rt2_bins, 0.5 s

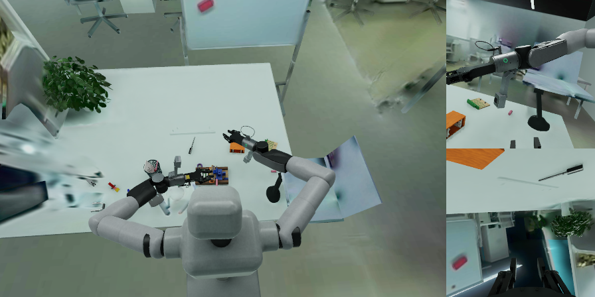R 615 -70 201, 70 63 -34, -62 77 14, 31. L 381 33 180, 16 -98 -7, -95 -17 25, 28. Camera -170 4 1345, 51 -3 -86, -6 -100 0

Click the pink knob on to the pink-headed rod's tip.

0 175 72 133 153 147 31 168 129 128 131 123 112 122 159
